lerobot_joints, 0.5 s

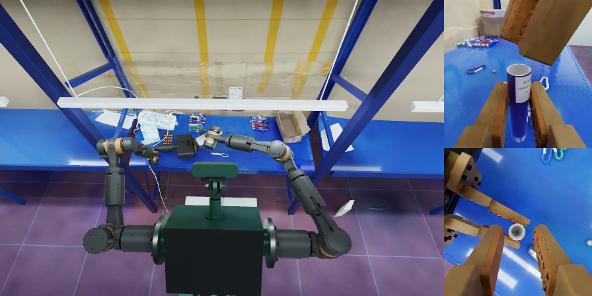R joints 49 114 149 46 99 -47 -142, 562 96 120, 36 27 -89, 58 -81 0, 18. L joints -67 84 89 -89 -92 -77 -22, 565 107 81, 21 -97 -15, -98 -21 1, 12. Camera -168 -45 1219, 53 3 -85, 3 -100 -2
{"right_j1.pos": 48.7, "right_j2.pos": 114.0, "right_j3.pos": 148.7, "right_j4.pos": 45.7, "right_j5.pos": 98.7, "right_j6.pos": -46.5, "right_j7.pos": -141.7, "right_grip.pos": 25, "left_j1.pos": -66.7, "left_j2.pos": 83.6, "left_j3.pos": 89.2, "left_j4.pos": -89.1, "left_j5.pos": -91.7, "left_j6.pos": -76.9, "left_j7.pos": -22.1, "left_grip.pos": 17}

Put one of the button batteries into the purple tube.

{"right_j1.pos": 50.8, "right_j2.pos": 112.5, "right_j3.pos": 147.9, "right_j4.pos": 45.9, "right_j5.pos": 102.1, "right_j6.pos": -46.5, "right_j7.pos": -144.1, "right_grip.pos": 29, "left_j1.pos": -66.7, "left_j2.pos": 83.6, "left_j3.pos": 89.2, "left_j4.pos": -89.1, "left_j5.pos": -91.7, "left_j6.pos": -76.9, "left_j7.pos": -22.1, "left_grip.pos": 0}
